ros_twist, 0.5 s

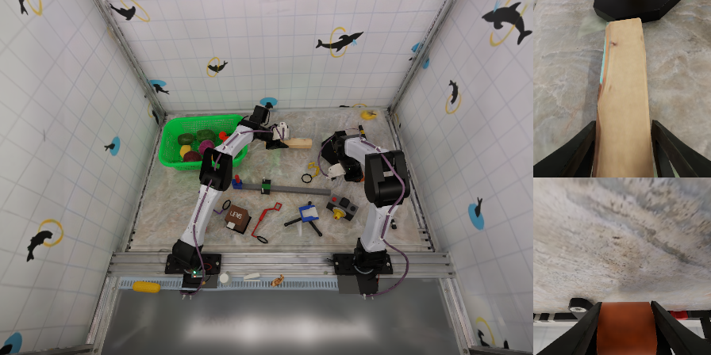R 344 -336 32, 0 -48 -88, 100 2 0, 36. L 526 -50 41, 12 -78 -62, -96 6 -26, 41. Camera -177 1 945, 50 4 -87, 1 -100 -4

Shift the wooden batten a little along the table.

right_twist: {linear: {x: 0.000, y: 0.004, z: -0.031}, angular: {x: 0.01, y: 0.00, z: -0.01}}
right_gripper: {position: 0.024}
left_twist: {linear: {x: 0.000, y: -0.001, z: -0.030}, angular: {x: 0.00, y: 0.00, z: 0.00}}
left_gripper: {position: 0.030}
